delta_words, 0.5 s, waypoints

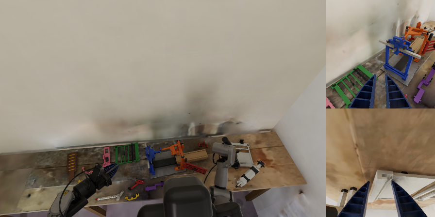R 486 1178 476, 50 87 4, -13 2 99, 39. L -295 933 368, 60 32 73, 77 0 -64, 15. Camera 1203, -2 76 65, 100 3 0

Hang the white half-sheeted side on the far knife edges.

R right 10 up 28 away 15 tipaway 0 open 1 L right 0 tipaway 0 close 1
